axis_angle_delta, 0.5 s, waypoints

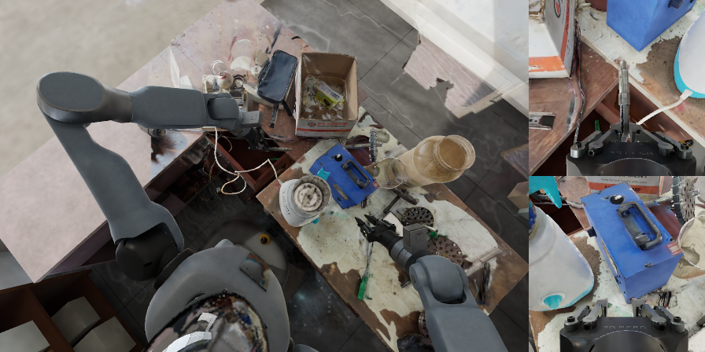R 422 -191 187, 25 45 -86, 79 -61 -9, 33. L 438 227 87, 20 -42 -89, -84 -54 7, 12. Camera 196 46 1000, 16 13 -98, 63 -78 0

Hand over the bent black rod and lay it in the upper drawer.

right position: -7.4 -11.9 -8.4; rotation: -0.29 0.17 -0.94 23.6; gripper: 3.3
left position: -1.7 5.0 -20.2; rotation: -0.01 0.24 0.97 35.0; gripper: 0.0
